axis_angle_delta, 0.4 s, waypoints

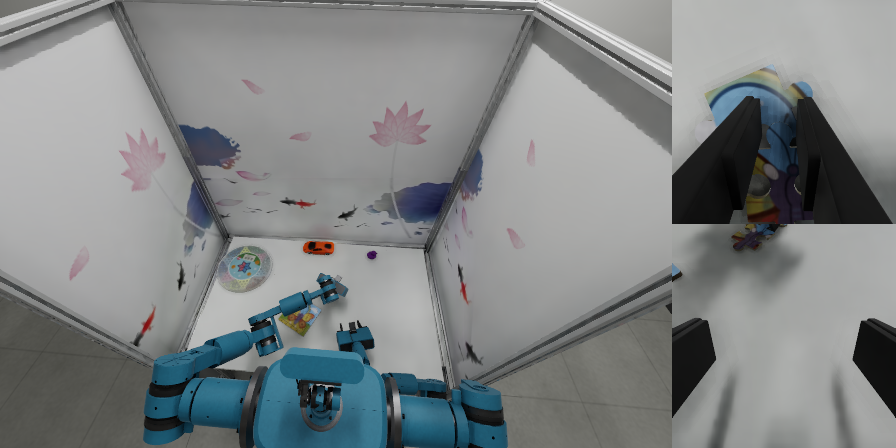R 374 -73 59, 76 19 -63, 25 -97 1, 72. L 576 1 18, 37 -15 -92, -45 -89 -3, 18. Camera -83 -29 1294, 65 4 -76, 8 -100 1

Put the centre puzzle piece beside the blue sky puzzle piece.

right position: 0.0 0.0 0.0; rotation: 0.89 -0.21 0.41 0.2
left position: 0.0 -0.1 0.0; rotation: 0.11 0.96 0.27 0.5; gripper: 1.5
